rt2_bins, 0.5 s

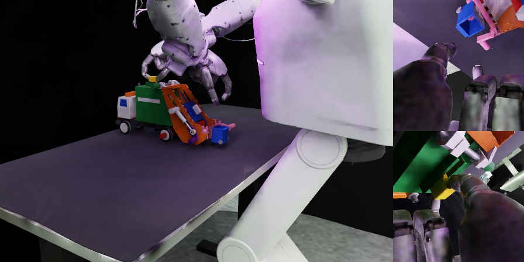R 552 12 195, -1 51 -86, -100 -3 0, 24, tips -38 -79 198, -35 -110 197, -18 -75 99, 1 -78 91, 19 -87 80. L 303 17 150, -2 -15 -99, 15 -98 14, 38, tips -46 73 198, -45 120 199, -17 75 101, 3 76 93, 21 82 84. Camera -227 922 338, 54 -80 -26, -83 -56 0

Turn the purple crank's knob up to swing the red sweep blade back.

0 128 128 128 128 128 128 254 128 128 128 128 128 128 128 128 128 128 128 128 128 128 128 138 144 129 118 158 176 157 128 128 128 128 128 128 128 128 128 128 128 128 128 128 128
